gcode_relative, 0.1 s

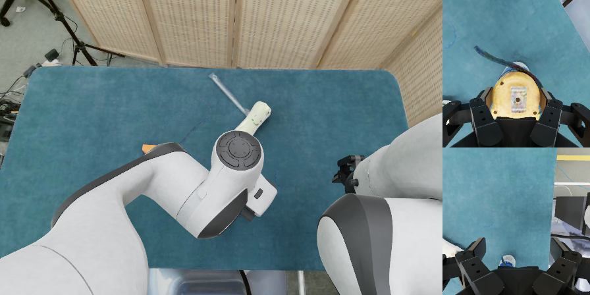R 329 -256 317, 1 -2 -100, -100 -1 -1, 85. L 372 -42 154, -1 0 -100, -80 60 1, 60. Camera 228 -19 855, 37 1 -93, 3 -100 0

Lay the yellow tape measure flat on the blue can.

T2 G91 G1 X-0.2 Y-0.1 Z-2.8 A0.0 B0.0 C0.0 S20.3
